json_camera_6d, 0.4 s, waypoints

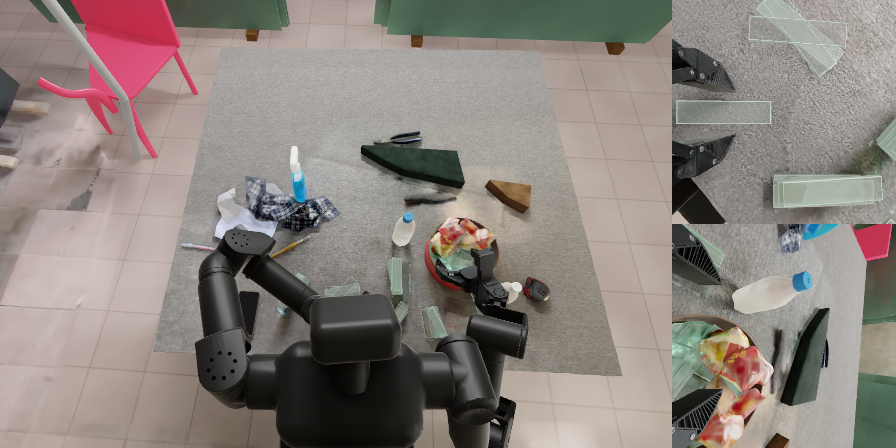R 364 87 1117, -21 -48 85, 97 -24 10, 108. L 43 349 1172, 11 30 95, 77 58 -28, 51. Camera 1238, -2 -41 -91
{"right": {"position": [0.364, 0.087, 1.117], "rotation": [-0.153, -0.847, -0.510, 0.966, -0.237, 0.104], "gripper": 0.108}, "left": {"position": [0.043, 0.349, 1.172], "rotation": [0.630, -0.758, 0.169, 0.769, 0.577, -0.277], "gripper": 0.051}}

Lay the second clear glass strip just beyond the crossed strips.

{"right": {"position": [0.364, 0.087, 1.117], "rotation": [-0.153, -0.847, -0.510, 0.966, -0.237, 0.104], "gripper": 0.108}, "left": {"position": [0.042, 0.356, 1.187], "rotation": [0.630, -0.758, 0.169, 0.769, 0.577, -0.275], "gripper": 0.051}}
